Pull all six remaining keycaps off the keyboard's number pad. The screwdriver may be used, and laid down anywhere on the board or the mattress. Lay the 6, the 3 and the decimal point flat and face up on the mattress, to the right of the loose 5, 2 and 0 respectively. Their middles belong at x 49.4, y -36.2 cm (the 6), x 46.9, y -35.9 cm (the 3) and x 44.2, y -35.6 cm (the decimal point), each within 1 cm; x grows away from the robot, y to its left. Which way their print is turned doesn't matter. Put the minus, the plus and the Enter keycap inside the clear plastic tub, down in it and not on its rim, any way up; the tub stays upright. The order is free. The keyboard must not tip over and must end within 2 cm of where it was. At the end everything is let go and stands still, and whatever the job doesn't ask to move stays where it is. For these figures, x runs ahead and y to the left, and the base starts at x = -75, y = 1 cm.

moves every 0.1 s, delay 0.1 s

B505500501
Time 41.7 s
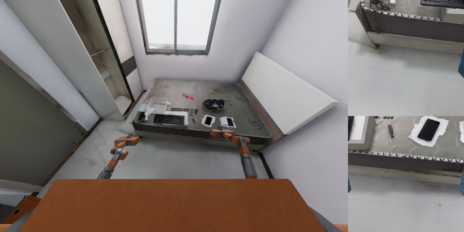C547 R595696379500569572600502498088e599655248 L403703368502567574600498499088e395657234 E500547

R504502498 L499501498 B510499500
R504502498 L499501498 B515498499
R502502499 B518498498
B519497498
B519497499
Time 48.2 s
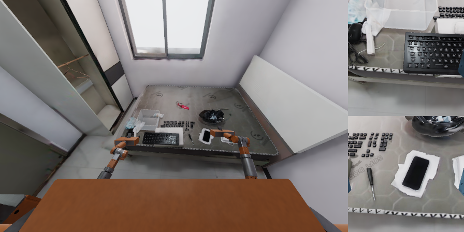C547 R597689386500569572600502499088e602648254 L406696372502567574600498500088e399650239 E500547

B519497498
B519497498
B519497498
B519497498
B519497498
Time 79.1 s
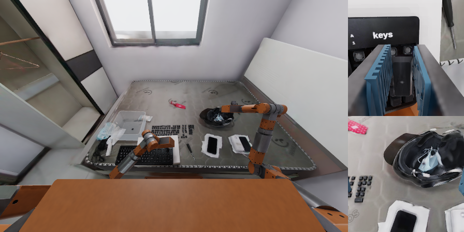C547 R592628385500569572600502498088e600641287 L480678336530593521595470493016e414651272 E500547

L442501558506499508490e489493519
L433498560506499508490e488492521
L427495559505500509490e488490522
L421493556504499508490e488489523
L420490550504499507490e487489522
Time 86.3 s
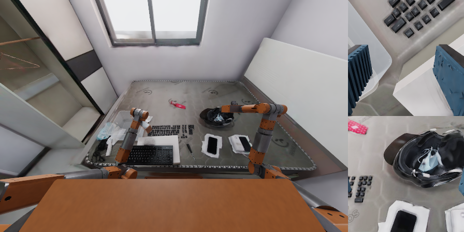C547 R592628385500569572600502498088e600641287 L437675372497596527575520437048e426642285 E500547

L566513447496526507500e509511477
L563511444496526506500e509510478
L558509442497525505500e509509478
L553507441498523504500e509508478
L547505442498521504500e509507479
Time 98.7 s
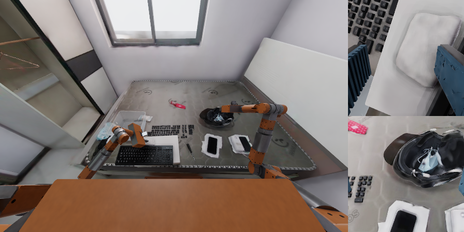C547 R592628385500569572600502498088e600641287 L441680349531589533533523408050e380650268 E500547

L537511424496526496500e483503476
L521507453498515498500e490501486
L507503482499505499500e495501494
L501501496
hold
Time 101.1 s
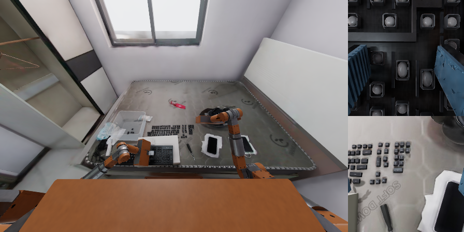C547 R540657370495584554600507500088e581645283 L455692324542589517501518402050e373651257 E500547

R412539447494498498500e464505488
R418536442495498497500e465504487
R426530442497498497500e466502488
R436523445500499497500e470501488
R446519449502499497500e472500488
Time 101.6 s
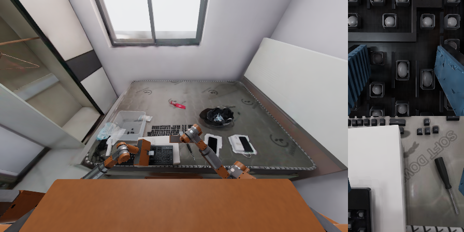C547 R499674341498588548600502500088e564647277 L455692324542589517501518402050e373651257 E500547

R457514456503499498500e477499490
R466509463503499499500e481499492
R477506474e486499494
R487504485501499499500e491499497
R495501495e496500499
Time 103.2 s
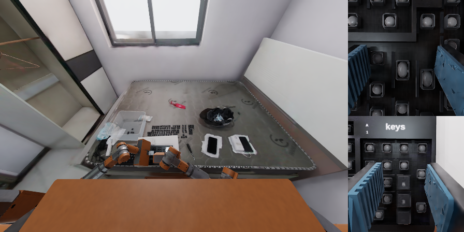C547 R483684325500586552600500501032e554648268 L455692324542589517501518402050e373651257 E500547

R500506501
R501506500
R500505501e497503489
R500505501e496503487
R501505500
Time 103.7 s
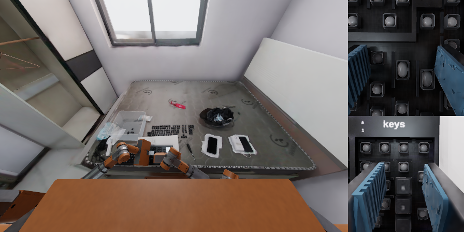C547 R483687325499585552600500500029e555649266 L455692324542589517501518402050e373651257 E500547

R500505500
R500505500
R500504500
R500504501
R500505501e498503491
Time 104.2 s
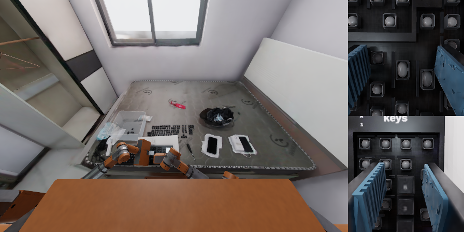C547 R483688325499585552600501501029e554649264 L455692324542589517501518402050e373651257 E500547

R500505501e498503489
R500505499
R500504499
R500502500
hold
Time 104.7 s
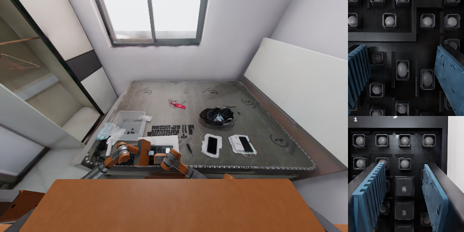C547 R483690326499585552600501501029e554650262 L455692324542589517501518402050e373651257 E500547

hold
hold
R500501500500500500472
R500501500500500500472
R500500500500500500482
R500500500500500500486
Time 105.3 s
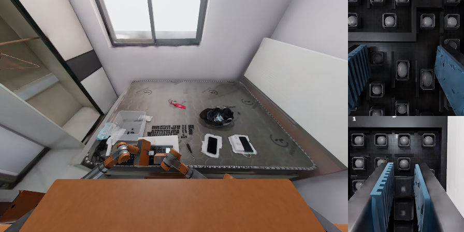C547 R483690326499585552600500501015e554650262 L455692324542589517501518402050e373651257 E500547

R500501500500500501486
R500501500500500500486
R500494499
R500488498
R500487497
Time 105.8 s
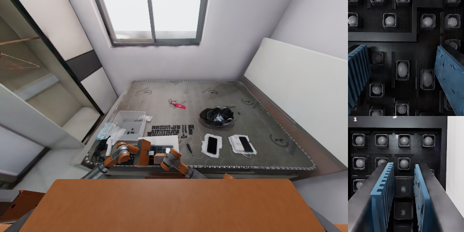C547 R483688325499586552600500501015e554650262 L456692324543589517501518402050e373651257 E500547

R499487498
R499487498
R500493499
R500492499
R500489498
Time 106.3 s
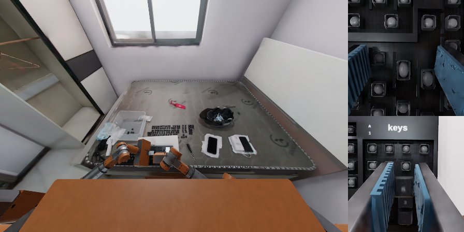C547 R483683324499585552600500501015e552649262 L456692324543589517501518402050e373651257 E500547

R499487497
R499487497
R500487498
R500493499
hold
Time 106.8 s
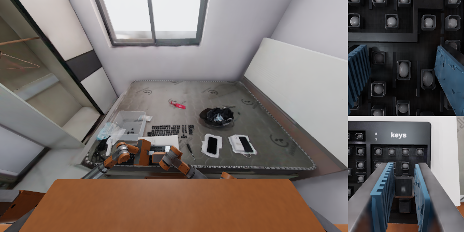C547 R483676323499585552600501501015e550648263 L456692324543589517501518402050e373651257 E500547

hold
hold
R501501504e500500501
R505502515500501500490e500500503
R512504529501503499490e500498507
R519506543501504498490e500497511
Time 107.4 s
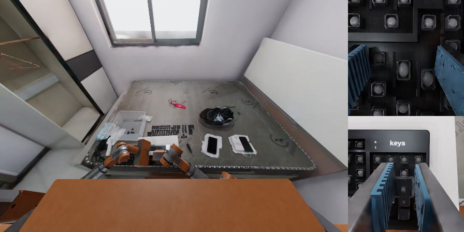C547 R485676327500585552600501499015e550648265 L456692324543589517501519402050e373651257 E500547

R525507553500504497490e500495514
R533509560500505496490e500494517
R542512567500506496490e501493519
R549515568499506496490e502492520
R556516567498505496490e503491523
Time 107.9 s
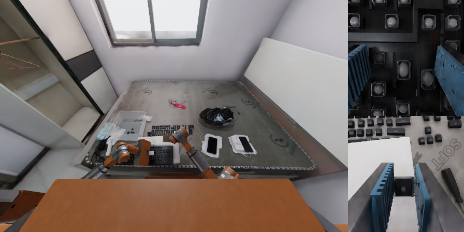C547 R502681359510585552599494491015e551645273 L456692324543589517501519402050e373651257 E500547

R558519562497504497490e503490524
R560522558497504497490e504488525
R558525550496502498490e504487525
R556527543495501499490e505486525
R549529535495500501490e505485525
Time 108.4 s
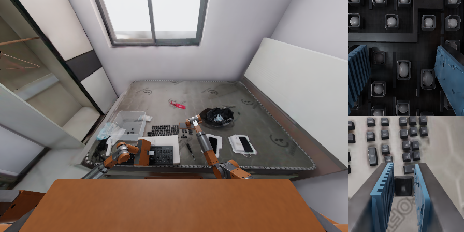C547 R533693390517587547598488487015e553638285 L456692324543589517501519402050e373651257 E500547

R539528528495498502490e505485524
R530527523495497503490e506484523
R520525517496496504490e507485521
R510522514497496505490e507486519
R502518512498495506490e506487517
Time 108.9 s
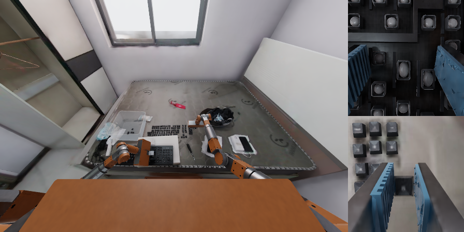C547 R550709404510591540600492495015e556630298 L456692324543589517501518402050e373651257 E500547

R496514510499495506490e505488515
R493511508500495505490e505490512
R492507507500496504490e504492510
R493504504500497503490e503494508
R495502503e502497504
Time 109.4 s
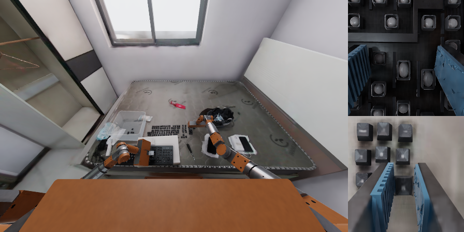C547 R547714408499592539600499503015e558625304 L456692324543589517501518402050e373651257 E500547

R499501501e501499502
hold
hold
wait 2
R500505500e504498504
R501513500499500500490e512494510
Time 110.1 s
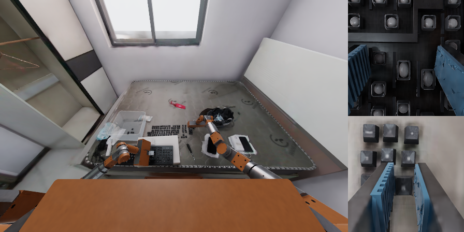C547 R546714409498592540600500504015e559624305 L456692324543589517501518402050e373651257 E500547

R504517499e518490516
R503514497498500500490e515491512
R503506499e508494508
hold
hold
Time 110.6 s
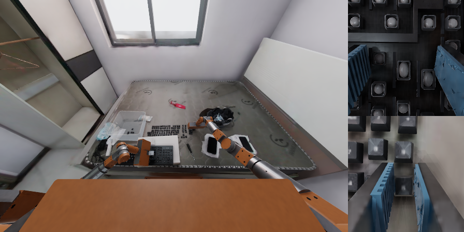C547 R548720408498593538600500504015e565621309 L456692324543589517501518402050e373651257 E500547

hold
hold
R500500500500500500514
R500500500500500500507
hold
hold
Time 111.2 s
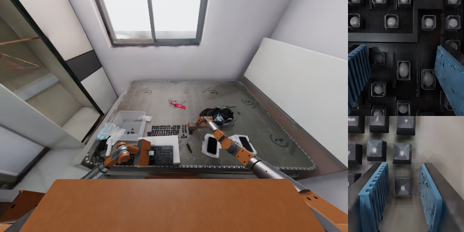C547 R548720408498593538600500504023e565621309 L456692324543589517501519402050e373651257 E500547

hold
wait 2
R500495500
R500489500
R499487500
R499487500
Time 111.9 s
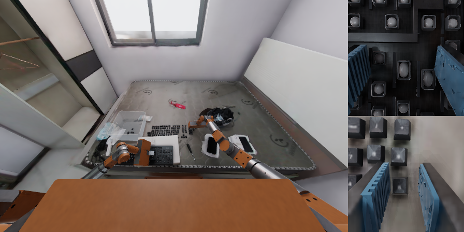C547 R549716408499593538600500504022e562622307 L456692324543589517501519402050e373651257 E500547

R499487500
R499491500
R499497500
hold
hold
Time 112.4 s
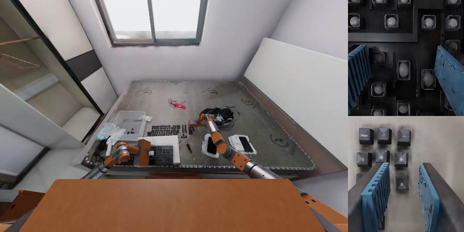C547 R548712408499592538600500504022e559624304 L456692324543589517501519402050e373651257 E500547

hold
R501500500e500501499
R503499499500502499500e499503497
R505496498500504498500e498505495
R507492497501504497500e497508492
R506489496501505496500e496510490
R503486494502506496500e496510489
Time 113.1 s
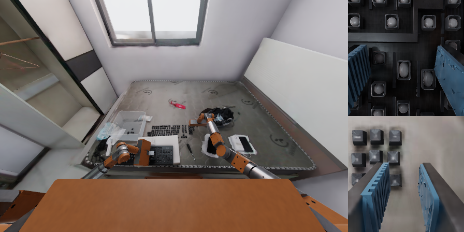C547 R551709407504592538600497498022e558626302 L456692324543589517501519402050e373651257 E500547

R498481493503506496500e496513486
R491478491503506496500e497513486
R482475488504505496500e496513485
R474474484505504497500e496514482
R464474477505503498500e497515481
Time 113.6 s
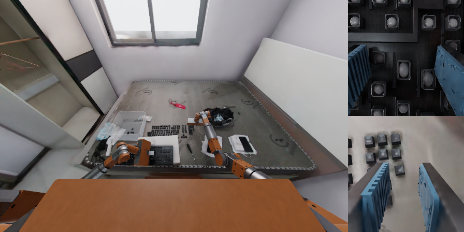C547 R544696401515589543598490485022e556633294 L456692324543589517501519402050e373651257 E500547

R454475470506501499500e497516480
R449478463505500500500e498515479
R444481454504499501500e498514480
R440483446504497502500e499514479
R441487438503495503500e500514479
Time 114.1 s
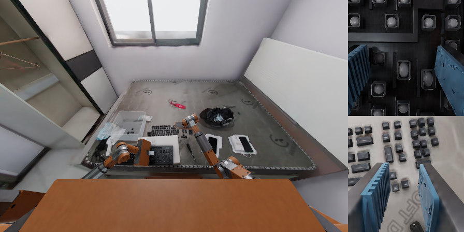C547 R519684382515585550598492483022e554640285 L456692324543589517501519402050e373651257 E500547

R445491432502495503500e501513480
R451494430502494502500e500511482
R457497429501494502500e500510483
R465500431499494502500e500508485
R471500436499494502500e501507487
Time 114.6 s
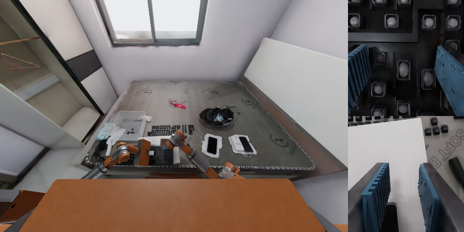C547 R493681345506584553600498492022e555645275 L456692324543589517501519402050e373651257 E500547

R479501444499495502500e501506489
R486501454499496501500e501505491
R491501466499497501500e501503494
R494501480e501502496
R498500493e500501498
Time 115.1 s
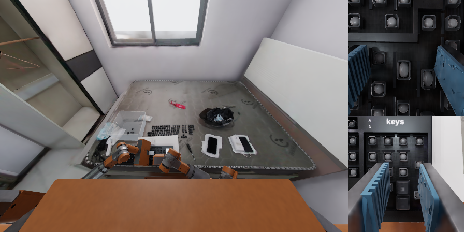C547 R484681320500586552600500500022e555648270 L456692324543589517501519402050e373651257 E500547

hold
hold
hold
hold
R500505500500499500506
R500509501500500500506
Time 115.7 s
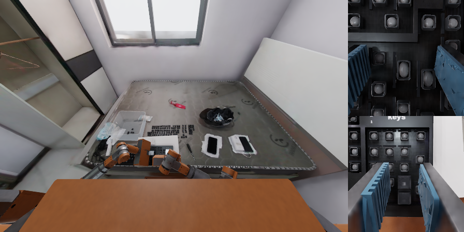C547 R483681319500586552600501500024e555648269 L456692324543589517501519402050e373651257 E500547

R500509501
R500508501e498505484
R500507500e497506481
R501508499
R500507500
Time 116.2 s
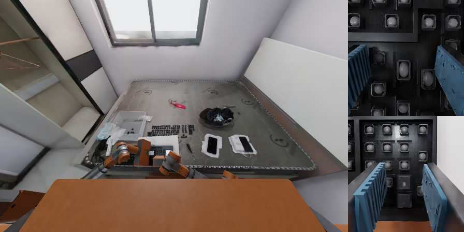C547 R483685319500586551600501499028e555650264 L456692324543589517501519402050e373651257 E500547

R500505501
R500505500e497503488
R500505500e497504485
R501506499
R500505499
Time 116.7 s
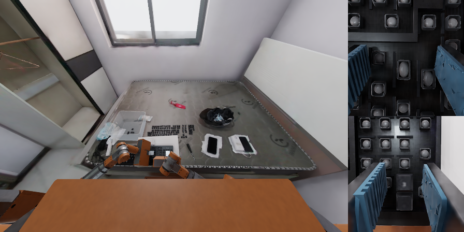C547 R483688320500586551600501499028e554650260 L456692324543589517501519402050e373651257 E500547

R500504500
R500504501
R500505501e498502490
R500505500e497502488
R501505500
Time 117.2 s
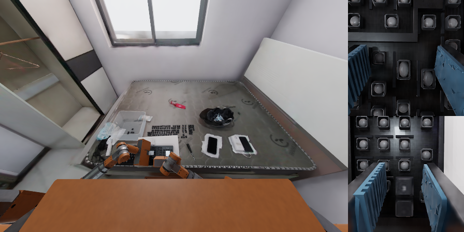C547 R483690320500586552600501499028e554651259 L456692324543589517501519402050e373651257 E500547

R500505500
R500503500
hold
Re498501495
Re499501495
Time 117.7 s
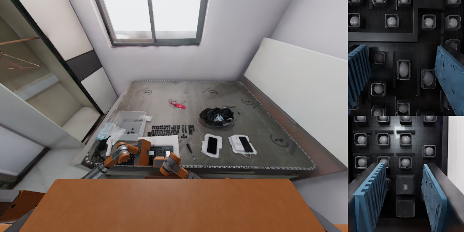C547 R483691320500586552600500499028e554651257 L456692324543589517501519402050e373651257 E500547

hold
hold
hold
R500501500500500500472
R500501500500500500472
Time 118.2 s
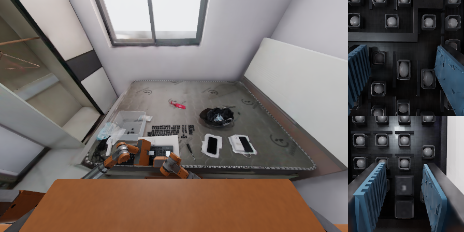C547 R483691320500586551600501499023e553651256 L456692324543589517501519402050e373651257 E500547

R500501500500500500482
R500500500500500500486
R500500500500500500486
R500501500500500500486
R500495499
R500489498
R499487498
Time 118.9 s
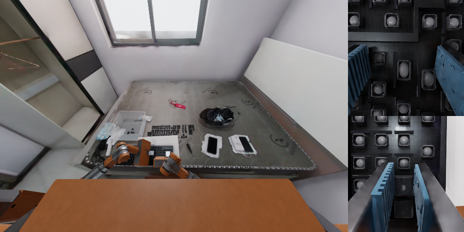C547 R483689319500586551600500499015e553651256 L456692324543589517501519402050e373651257 E500547

R499486497
R500486497
R500487498
R499487498
R499487498
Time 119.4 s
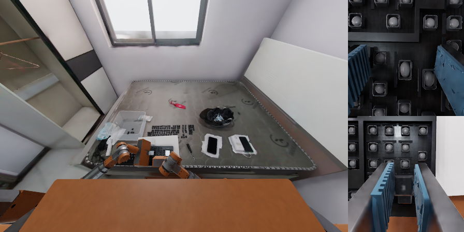C547 R483682318500586551600501499015e551650257 L456692324543589517501519402050e373651257 E500547

R500487498e494499497
R500486498e494499497
R499493497
hold
hold
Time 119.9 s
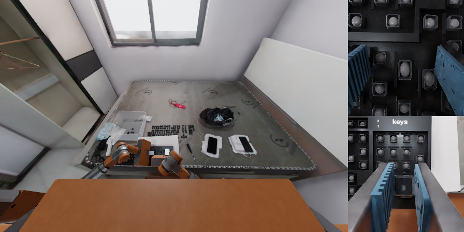C547 R483676317500586551600501499015e549649256 L456692324543589517501519402050e373651257 E500547

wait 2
R501501504e500500501
R505502514501501499490e500500504
R512503527501502498490e500499507
R518504540500503497490e499497510
R524506549500505497490e499496513
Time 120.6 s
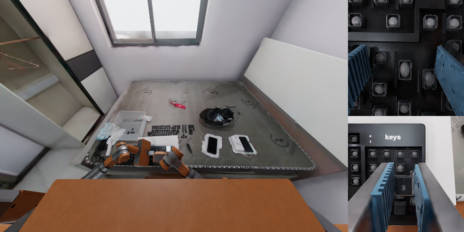C547 R486677325502586552600499498015e548649258 L456692324543589517501519402050e373651257 E500547

R531508557500505497490e500496516
R539510562500505496490e500494519
R546511563499506496490e500493521
R552513563497506496490e500491523
R556517561496505496490e500490524
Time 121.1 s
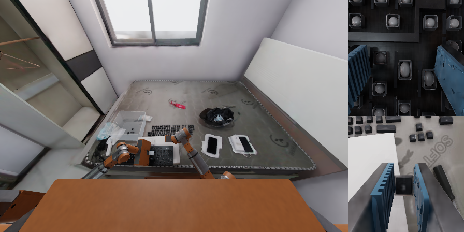C547 R509683361514586550599491488015e548645269 L456692324543589517501519402050e373651257 E500547

R558519556496504497490e501490524
R559522551495502498490e502489525
R556524544494501499490e503488526
R549526535494500501490e503487525
R543527530494499502490e503486524
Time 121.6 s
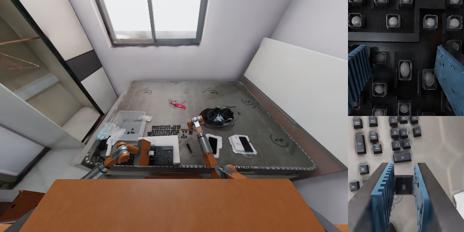C547 R539695387518589541598486487015e549638282 L456692324543589517501519402050e373651257 E500547

R535527524494498503490e504486524
R525526519495497504490e505486523
R517525516496496505490e505487521
R508521512497495506490e504487518
R500517510498495506490e504488516
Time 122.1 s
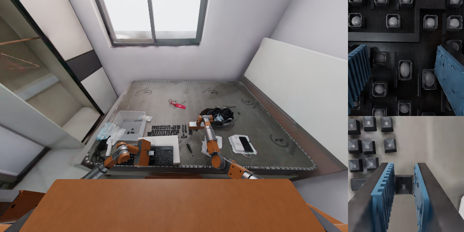C547 R551708397510593535599491494015e551631293 L456692324543589517501519402050e373651257 E500547

R495514509498495505490e505488516
R493510509499495505490e504490514
R492507508500496505490e503492510
R493505505500498503490e502495506
R495502503500499502490e501498504
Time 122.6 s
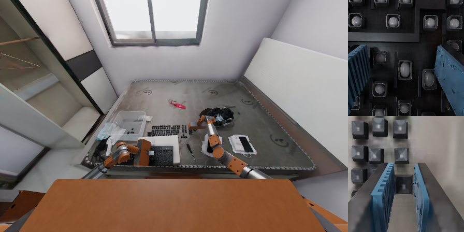C547 R548714401499594533600500503015e553626300 L456692324543589517501519402050e373651257 E500547

Re500500501
hold
hold
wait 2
R500507500e504501501
R499519500e511500505
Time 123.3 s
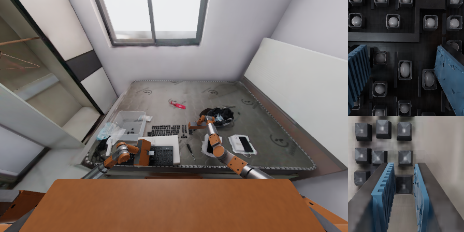C547 R547715402498594534600501504015e554625301 L456692324543589517501519402050e373651257 E500547

R499520499e512499506
R499510498e506500502
R500502499
hold
hold
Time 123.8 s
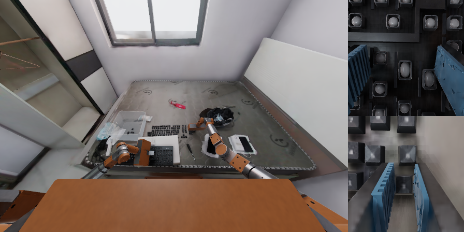C547 R547720402498594533600501504015e557625303 L456692324543589517501519402050e373651257 E500547

hold
hold
R500501500500500500514
R500501500500500500507
hold
hold
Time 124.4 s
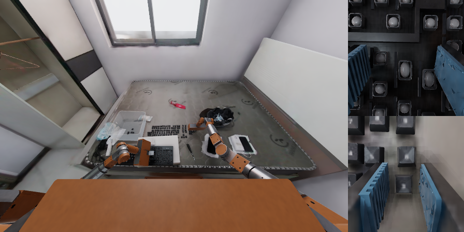C547 R547720402498594534600501503023e557625303 L456692324543589517501519402050e373651257 E500547

hold
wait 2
R500494500
R500489500
R500487501
R499487500
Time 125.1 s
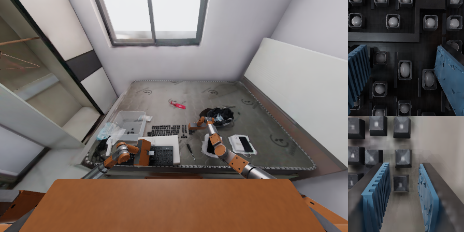C547 R548717402498594534600501503022e555625302 L456692324543589517501519402050e373651257 E500547

R499486500
R499491500
R499497501
hold
hold
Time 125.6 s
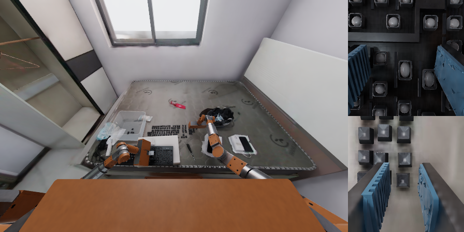C547 R548712402498594534600501503022e552625300 L456692324543589517501519402050e373651257 E500547

hold
R501500499e499502499
R503498499500501499500e499503497
R505495499500503498500e499504496
R506493497501504497500e498506493
R507490497502504496500e498509490
R505487496502505495500e499509490
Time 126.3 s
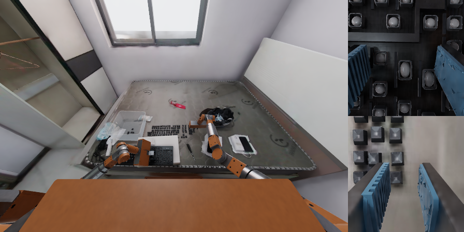C547 R550709401503594534600498499022e552627298 L456692324543589517501519402050e373651257 E500547

R501484494502506495500e498510489
R496480493503506496500e498511487
R490477491504505496500e498513485
R482476488505505496500e499514483
R474475485506504497500e499514482
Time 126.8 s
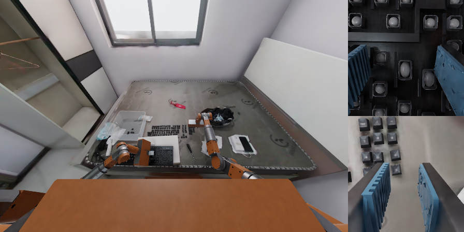C547 R548698397514591539599490487022e551633291 L456692324543589517501519402050e373651257 E500547

R466476479506502498500e499514481
R458478473506501499500e500514481
R452479467506500500500e501513481
R449482460505499501500e501513481
R447486452504497501500e501512480
